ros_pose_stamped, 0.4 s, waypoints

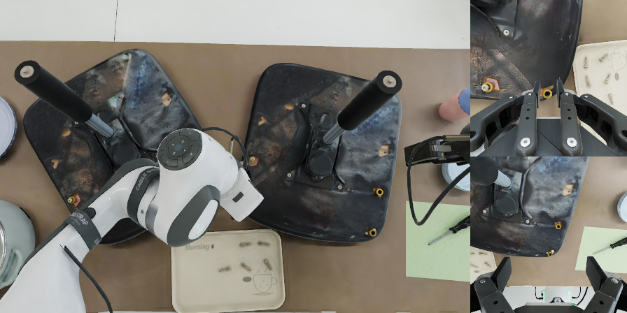R 530 -345 344, -5 -2 -100, 2 -100 2, 88. L 465 -34 135, -18 -36 -92, -98 8 16, 26. Camera 450 15 874, 15 -1 -99, 1 -100 1
right_pose: {position: {x: 0.5296, y: -0.3448, z: 0.3443}, orientation: {x: 1.000, y: 0.011, z: -0.024, w: 0.008}}
right_gripper: {position: 0.0876}
left_pose: {position: {x: 0.4649, y: -0.0338, z: 0.1348}, orientation: {x: 0.674, y: -0.710, z: 0.070, w: 0.193}}
left_gripper: {position: 0.0264}

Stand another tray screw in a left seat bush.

left_pose: {position: {x: 0.4000, y: -0.0061, z: 0.1334}, orientation: {x: 0.733, y: -0.675, z: -0.064, w: 0.053}}
left_gripper: {position: 0.0258}
